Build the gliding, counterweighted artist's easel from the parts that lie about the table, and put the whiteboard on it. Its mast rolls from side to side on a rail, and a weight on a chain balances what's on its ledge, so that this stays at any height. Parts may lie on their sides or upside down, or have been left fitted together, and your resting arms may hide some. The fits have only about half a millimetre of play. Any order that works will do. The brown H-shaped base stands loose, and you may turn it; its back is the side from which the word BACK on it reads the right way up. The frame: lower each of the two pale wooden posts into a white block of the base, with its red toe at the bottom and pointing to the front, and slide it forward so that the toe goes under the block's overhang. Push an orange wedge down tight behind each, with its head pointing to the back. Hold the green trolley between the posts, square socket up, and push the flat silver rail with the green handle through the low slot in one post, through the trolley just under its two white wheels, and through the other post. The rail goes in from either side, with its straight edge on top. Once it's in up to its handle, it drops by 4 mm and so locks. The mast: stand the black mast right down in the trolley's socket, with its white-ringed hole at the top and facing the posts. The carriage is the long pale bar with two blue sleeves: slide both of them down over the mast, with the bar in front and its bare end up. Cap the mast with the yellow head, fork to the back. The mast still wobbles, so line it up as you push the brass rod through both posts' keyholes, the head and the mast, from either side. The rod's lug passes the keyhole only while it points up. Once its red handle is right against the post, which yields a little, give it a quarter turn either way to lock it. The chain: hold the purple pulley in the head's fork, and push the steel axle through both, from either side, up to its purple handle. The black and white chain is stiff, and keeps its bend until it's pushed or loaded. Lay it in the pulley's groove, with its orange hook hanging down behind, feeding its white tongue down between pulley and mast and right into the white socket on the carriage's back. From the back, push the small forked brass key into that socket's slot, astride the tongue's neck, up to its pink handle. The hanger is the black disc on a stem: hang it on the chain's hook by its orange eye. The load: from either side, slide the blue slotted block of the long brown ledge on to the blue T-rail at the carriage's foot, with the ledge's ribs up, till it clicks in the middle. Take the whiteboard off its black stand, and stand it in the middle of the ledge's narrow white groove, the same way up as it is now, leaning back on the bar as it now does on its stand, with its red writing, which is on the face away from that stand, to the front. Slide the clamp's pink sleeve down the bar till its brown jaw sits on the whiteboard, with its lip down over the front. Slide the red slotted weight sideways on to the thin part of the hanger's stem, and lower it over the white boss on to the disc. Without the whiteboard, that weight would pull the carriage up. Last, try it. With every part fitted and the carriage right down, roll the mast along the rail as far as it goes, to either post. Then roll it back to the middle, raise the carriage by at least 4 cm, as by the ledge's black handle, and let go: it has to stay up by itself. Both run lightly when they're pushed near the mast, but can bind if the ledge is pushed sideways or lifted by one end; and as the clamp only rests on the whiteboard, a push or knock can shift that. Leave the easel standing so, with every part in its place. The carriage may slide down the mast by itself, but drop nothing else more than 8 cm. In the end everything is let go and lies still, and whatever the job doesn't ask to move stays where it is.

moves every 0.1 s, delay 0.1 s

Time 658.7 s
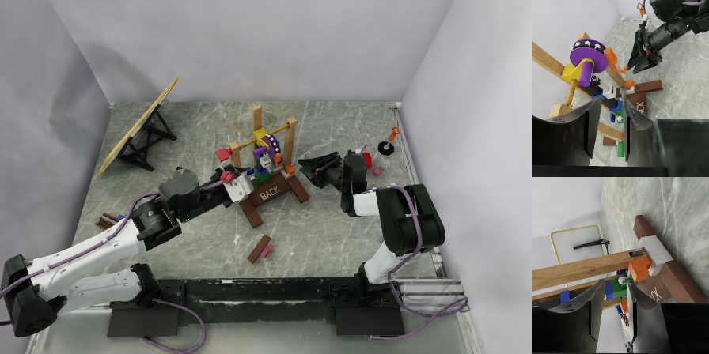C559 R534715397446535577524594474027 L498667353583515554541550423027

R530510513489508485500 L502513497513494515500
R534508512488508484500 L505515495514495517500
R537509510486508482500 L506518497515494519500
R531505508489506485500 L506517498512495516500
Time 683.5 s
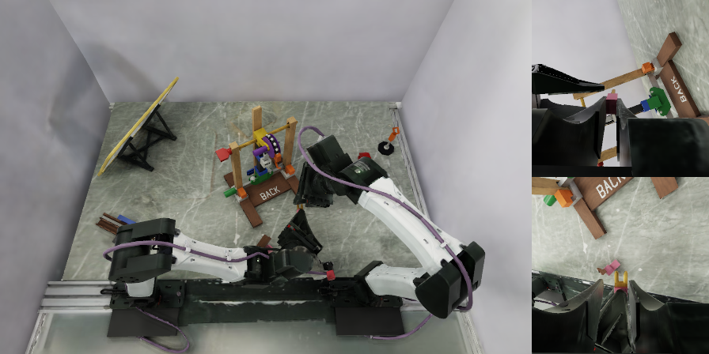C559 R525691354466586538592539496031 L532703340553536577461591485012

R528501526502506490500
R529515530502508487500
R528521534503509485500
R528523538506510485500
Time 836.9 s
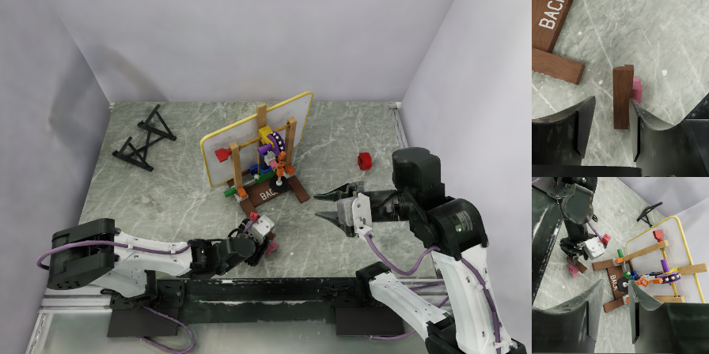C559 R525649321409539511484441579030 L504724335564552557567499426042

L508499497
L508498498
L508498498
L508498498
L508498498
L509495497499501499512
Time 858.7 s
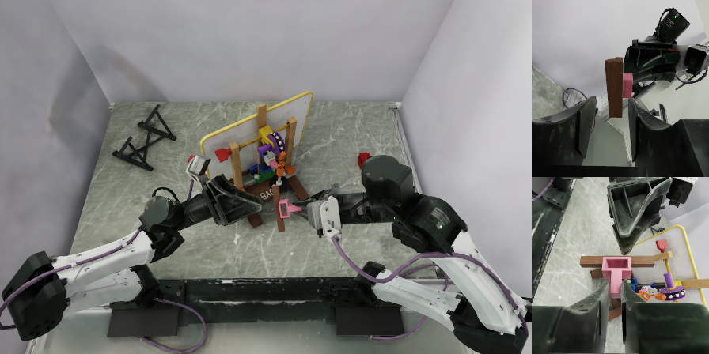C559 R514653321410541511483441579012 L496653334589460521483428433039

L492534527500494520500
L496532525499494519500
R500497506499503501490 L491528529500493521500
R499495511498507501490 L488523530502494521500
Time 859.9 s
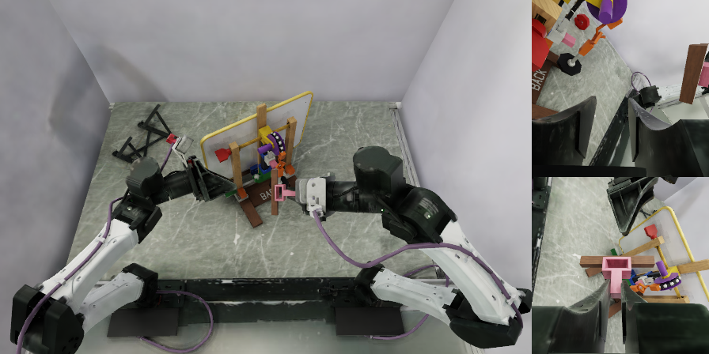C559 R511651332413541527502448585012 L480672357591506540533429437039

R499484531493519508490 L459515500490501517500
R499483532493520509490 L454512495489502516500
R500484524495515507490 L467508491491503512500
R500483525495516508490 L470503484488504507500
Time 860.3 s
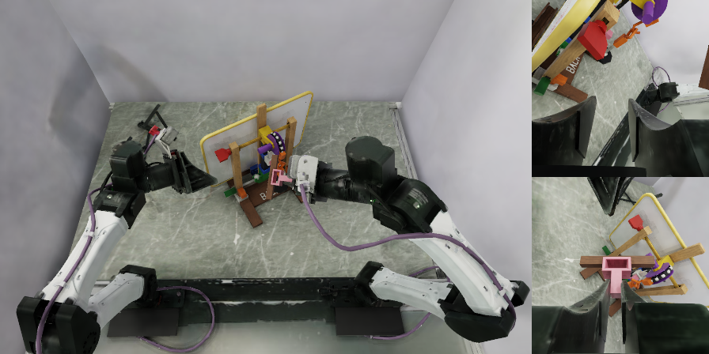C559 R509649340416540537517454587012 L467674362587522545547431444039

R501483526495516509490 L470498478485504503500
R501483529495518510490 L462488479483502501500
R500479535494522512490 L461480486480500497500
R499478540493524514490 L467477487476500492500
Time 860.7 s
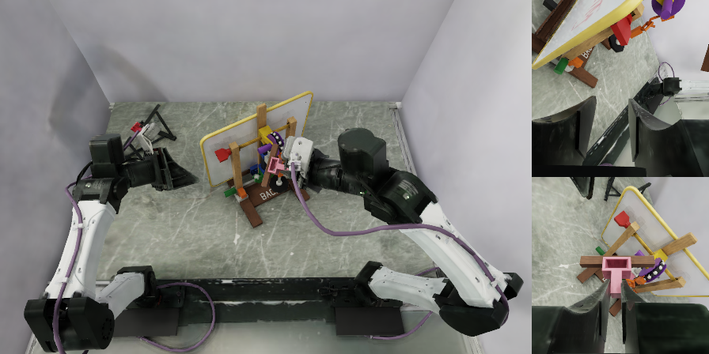C559 R508648347420539545530461587012 L455672362584531545551427455039

R499477544493526516490 L478485499473501490500
R501477544493527517490 L486491509472500489500
R503479533496521515490 L496494506479501490500
R504478529497519515490 L502500511482501492500
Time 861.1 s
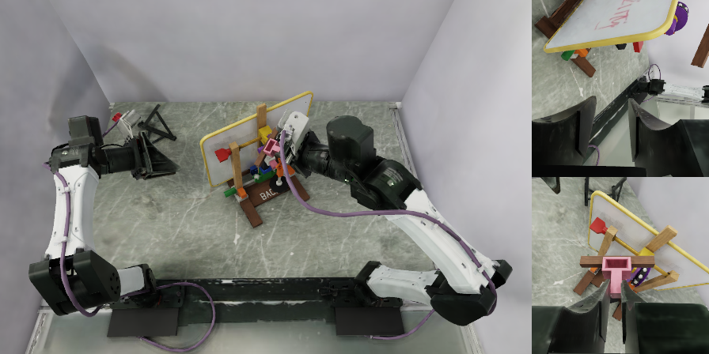C559 R505645358428536559551471581012 L447672368585536539547415476039

R504478528498517514490 L505503516484500494500
R503479531497518515490 L506506527483499495500
R503482525498514512490 L506505521487499497500
R503483525498515512490 L508509523489498499500
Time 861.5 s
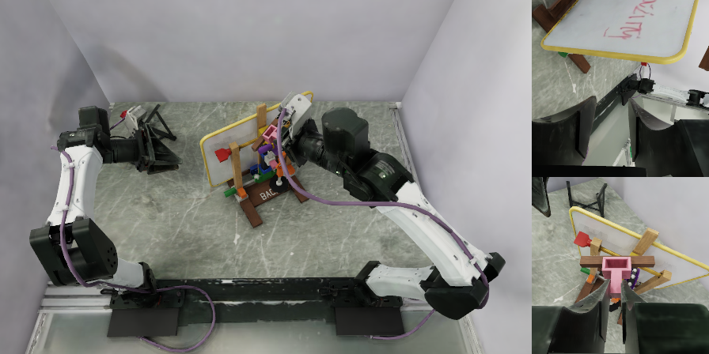C559 R505643365433532567564479574012 L448677375586538533544411489039

R504482525499515513490 L510511525491498501500
R503479529499517515490 L513515532490498501500
R504482524499514513490 L509513527492498501500
R503482526499514513490 L510515527492497501500
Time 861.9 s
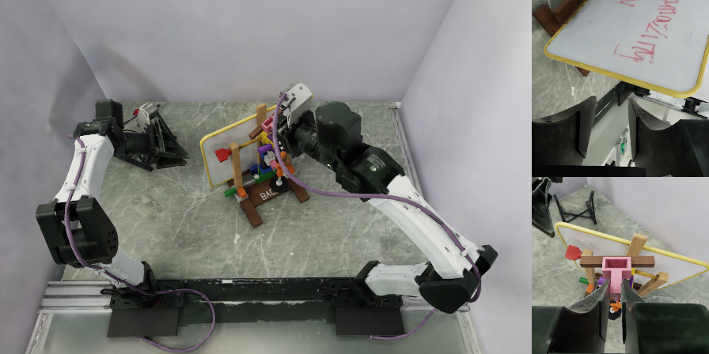C559 R504642371439530573573487567012 L452684383586542529545410499039

R503482528500514514490 L512514527493496502500
R502481533500516515490 L517517532493497502500
R503483528500513513490 L513513525494497502500
R500487527501510510490 L513515525494496502500
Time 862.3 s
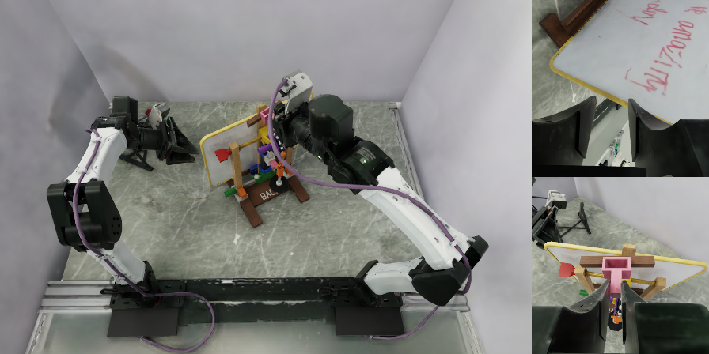C559 R503641378444527579581495559012 L456692390584546527546412506039

R497489527502507508490 L514516526494495502500
R493491530502506507490 L519519530494496502500
R495491526502505506490 L516515524495497501500
R497491522502504506490 L516517523495496501500
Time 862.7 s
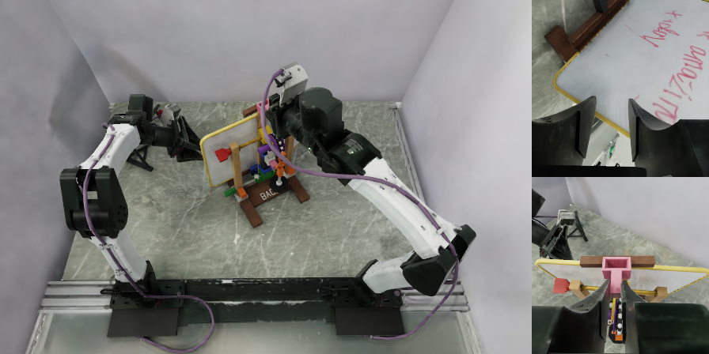C559 R500642385447526580583498556012 L461700397583550526548413513039

R500490518503504505490 L517516523495495501500
R498492518502503505490 L522520527495495502500
R499491515502503504490 L518516522496496501500
R501490512502503504490 L519517521496496501500
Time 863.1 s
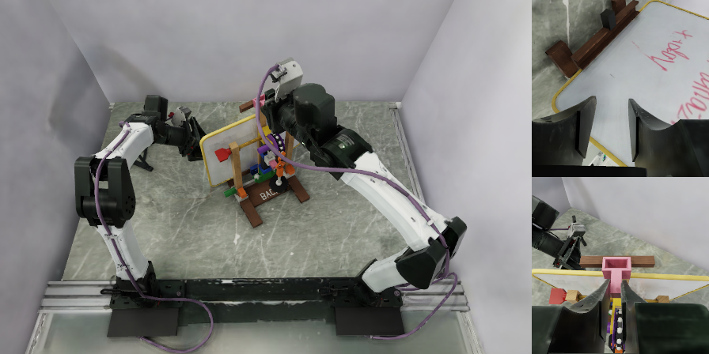C559 R498643389447525581584498555012 L467708402581553525549415520039

R503487508502502504490 L519517522496495501500
R504485506503502504490 L524522525496495501500
R504486506502502504490 L520517520497496501500
R504487506502502504490 L520516517497496501500
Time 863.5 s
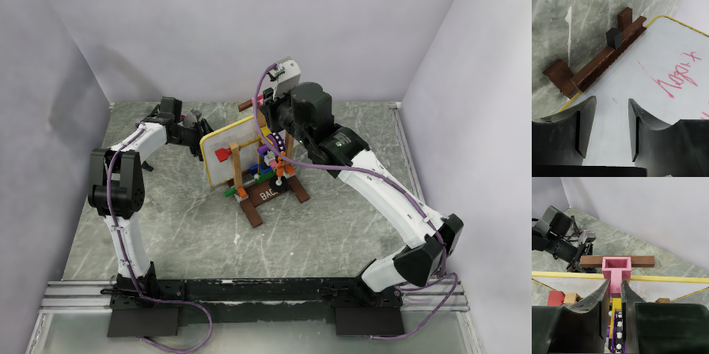C559 R498643389447525581584498555012 L474716407580555524550417525039

R504488505502502504490 L518511516499496501500
R504488505502502504490 L518510518500496500500
R504489505502502504490 L518511516499497500500
R504489505502502504490 L513509513
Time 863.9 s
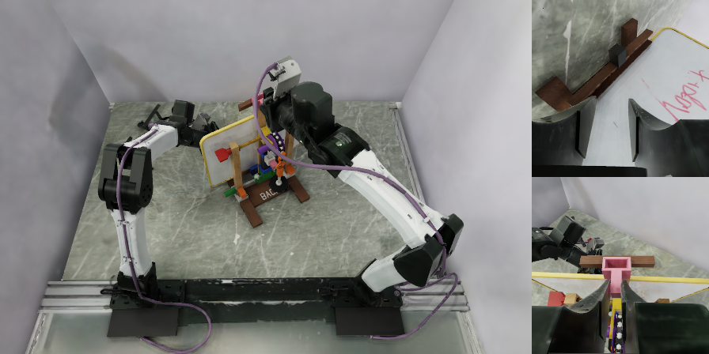C559 R498642389447524581584498555012 L479722409579557525550418528039

R504489505502502504490 L510505513
R504489505502502504490 L509501511
R504490505501502503490 L509500510
R503491504501502503490 L509500509
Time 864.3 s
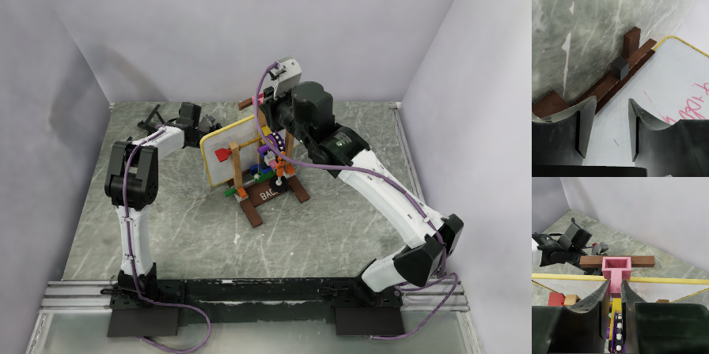C559 R498642390448524582584499554012 L482725411578557525550419530039

R502491504501502503490 L508501508
R502493503 L508501508
R502493503 L507500508
R502493503 L505499507
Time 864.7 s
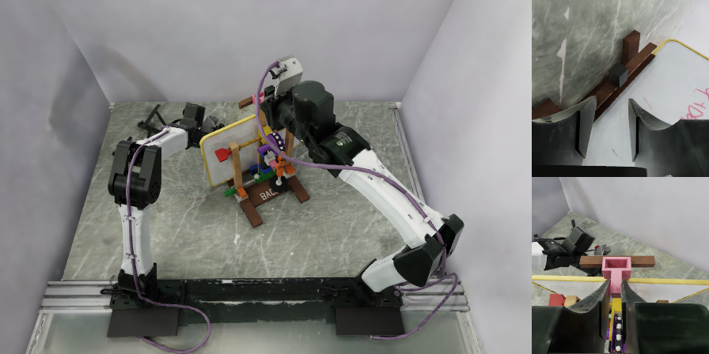C559 R498641390448523582584500554012 L484727412578557525550419530039

R502493504 L503497507
R503493504 L502496506
R502493503 L501495506
R502493503 L501496505
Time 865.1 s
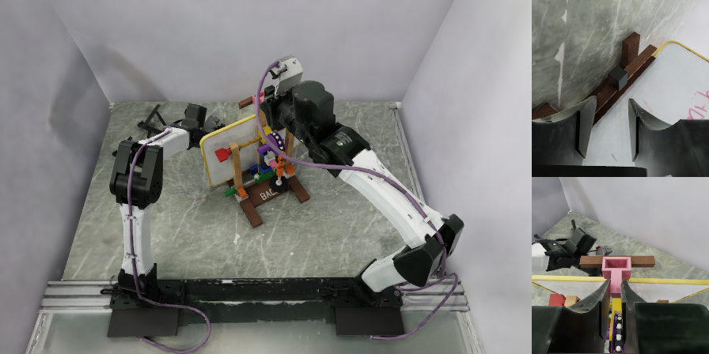C559 R498641390447523582584500554012 L485727413578557526550418530039

R502493504 L501496505
R502493504 L501496505
R502493504 L501496505
R502493503 L501496505
R502493503 L501496505
R502494503 L501496505
R503495503 L501496505
R503495503 L500497503
R502495503 L500499501
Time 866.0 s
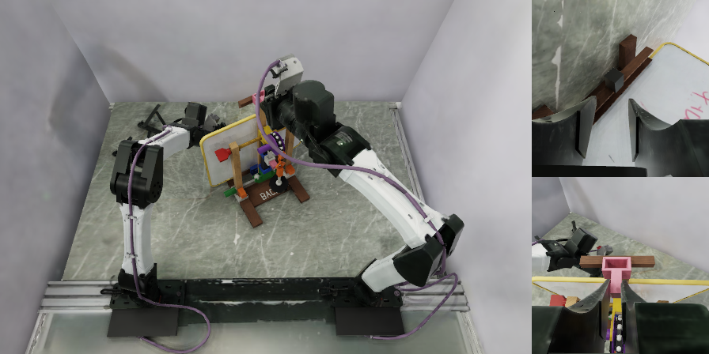C559 R498641390448523582584500554012 L485726414578556527549418528039

R502496503
R502496503 L499501498
R502497503 L499501498
R502498502 L499501498
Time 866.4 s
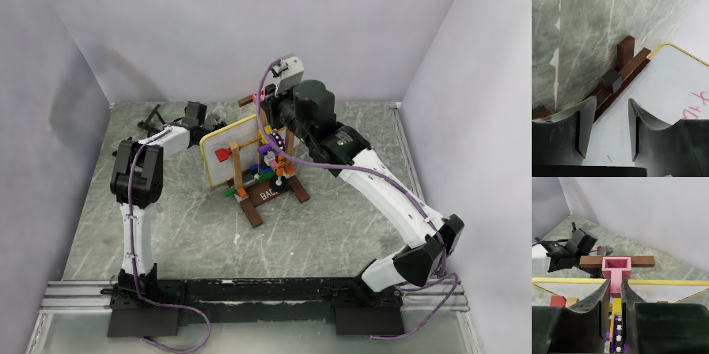C559 R499640390448522582584500553012 L485726414578556527549418528039

R502498502 L499501498
R502498502 L499501498
R502498502 L499501498
R502498502 L499501498
R502498502 L499501498
R501498502
R500498501
hold
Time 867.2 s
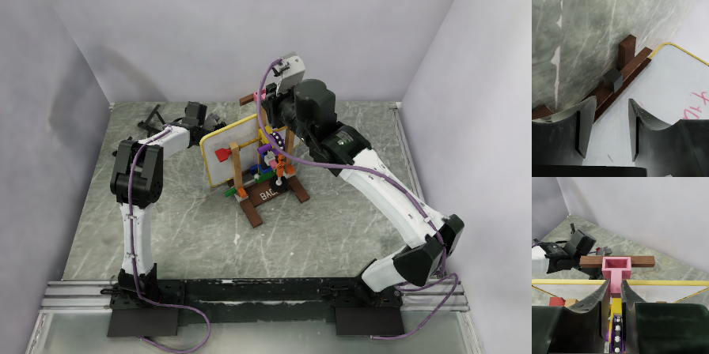C559 R499640391448521583585501553012 L485726414578557526549418529039

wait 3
R500502501
R501504501
R501506501
R501509500
R500512500
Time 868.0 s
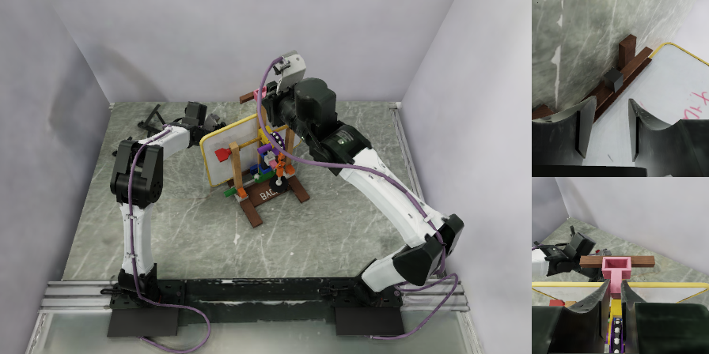C559 R499638391449520583585501552012 L485726414578557526550418529039

R500515499
R500517498
R501516498
R501515497
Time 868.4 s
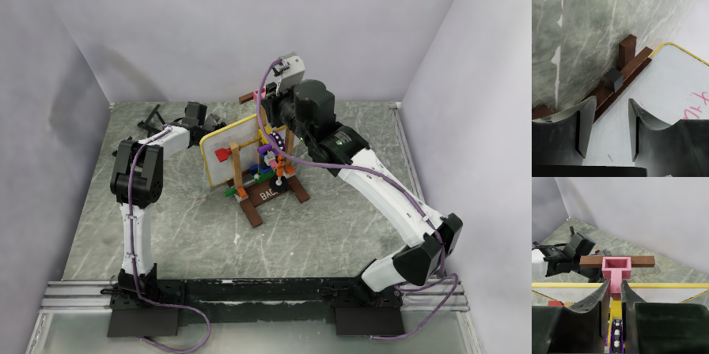C559 R499641392449520583585501552012 L485726414578557526550418529039

R502514497
R502512496
R502510496
R503509495
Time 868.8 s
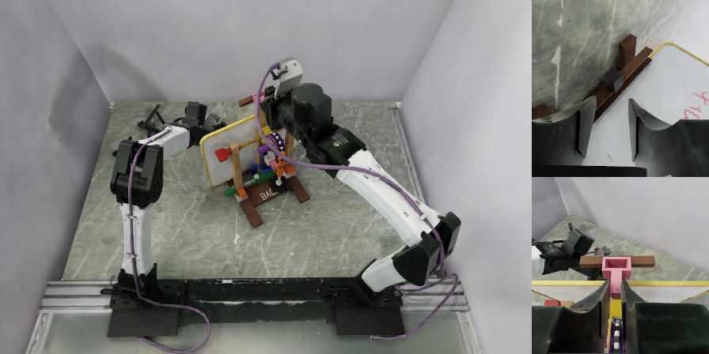C559 R498644392449521583585501552012 L485726414578557526550418529039

R503508495
R503509495
R504508494
R504509494
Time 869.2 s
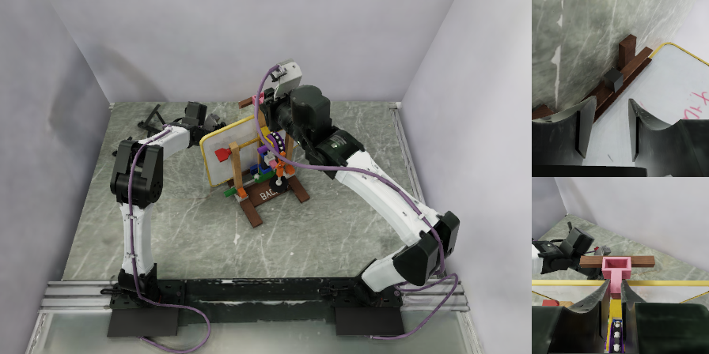C559 R498645393449521583585501552012 L485726414578557526550418529039

R504511494
R504513494
R504516494
R504518494
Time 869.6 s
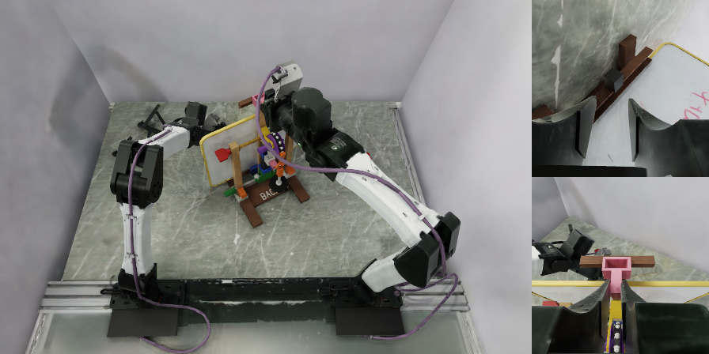C559 R498645393448518584585501552012 L485726414578557526550418529039

R504520494497500498490
R504523494497500497490
R504525494496500497490
R504526495495500496490
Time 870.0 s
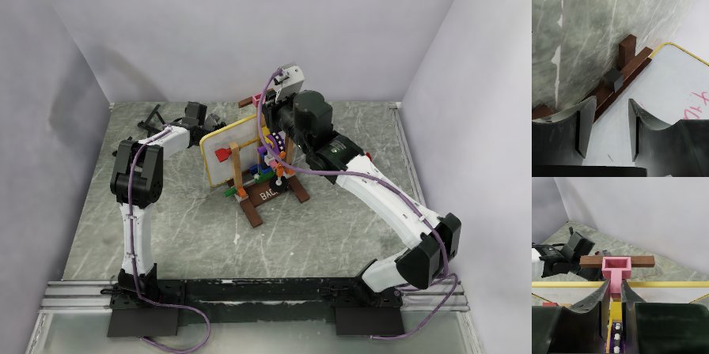C559 R498645393448515584585502552012 L485726414578557526550418529039

R503528495495500496490
R503529495494500495490
R503531494494500495490
R503532494493499495490
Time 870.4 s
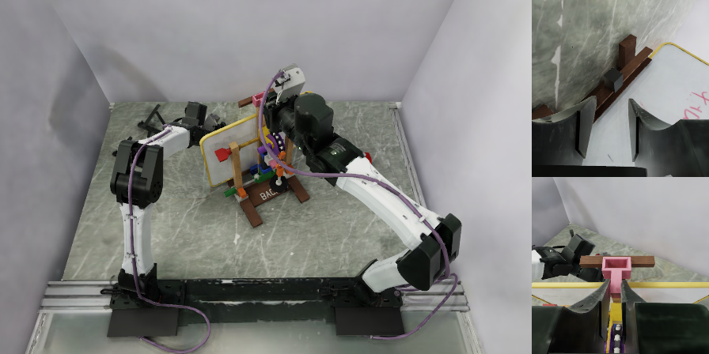C559 R498645393448514584585502552012 L485726414578557526550418529039

R503533494493499494490
R503534494493499494490
R503535495492499494490
R503535495492499493490
